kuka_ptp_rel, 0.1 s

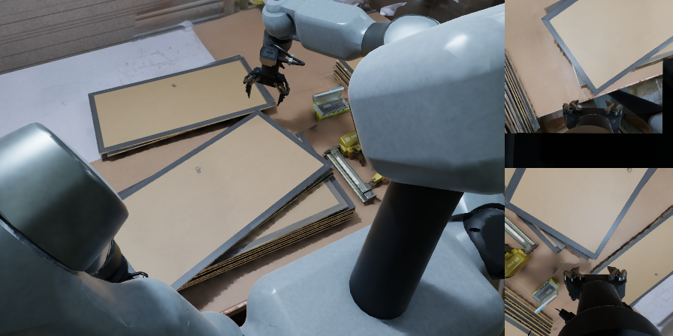R joints -130 -69 75 49 27 29 -67, 696 -207 130, 16 4 -99, 64 75 14, 89. L joints 71 77 -10 -132 -128 32 23, 238 303 133, -6 -8 -100, -33 -94 10, 89. Camera -95 219 911, 56 -28 -78, -44 -90 0

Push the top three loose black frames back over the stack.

R: PTP_REL {A1 -0.40, A2 -0.27, A3 -0.07, A4 -0.16, A5 -0.50, A6 0.23, A7 0.19}
L: PTP_REL {A1 0.57, A2 -0.26, A3 0.23, A4 -0.08, A5 0.05, A6 -0.66, A7 -0.50}
